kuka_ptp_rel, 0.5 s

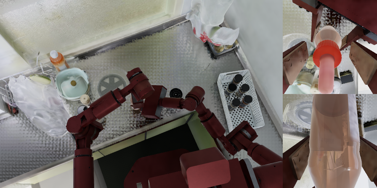R joints 138 -106 -113 -71 33 68 148, 450 111 136, 39 72 -57, -88 47 0, 51. L joints 0 98 -18 -67 -78 105 20, 448 109 197, -1 0 -100, -100 4 1, 54. Camera 66 167 1497, 29 -6 -96, -22 -98 0

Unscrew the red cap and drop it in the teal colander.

R: PTP_REL {A1 -0.02, A2 -0.02, A3 0.03, A4 0.00, A5 0.00, A6 0.02, A7 -0.09}
R: GRIP(10.6)
L: PTP_REL {A1 -0.09, A2 -0.37, A3 0.94, A4 -0.34, A5 -0.33, A6 -0.61, A7 0.05}
L: GRIP(0.0)
